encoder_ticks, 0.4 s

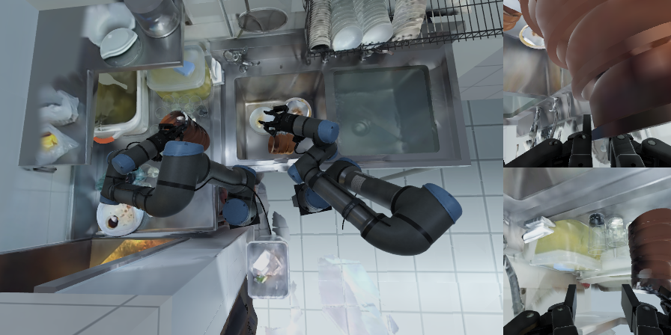R joints -59 -60 -149 -2 108 169, 366 -20 669, 53 69 -50, -79 61 1, 42. L joints -21 -109 -101 85 -44 143, 407 340 653, 53 -62 -57, 82 56 15, 13. Camera -7 1 1660, 17 7 -98, -19 -98 -10
1380,1364,347,2023,3274,3966,42,1808,812,899,3020,1543,3677,13

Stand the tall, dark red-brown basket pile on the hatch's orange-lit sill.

1380,1364,347,2023,3274,3966,43,1869,943,818,3089,1601,3518,0
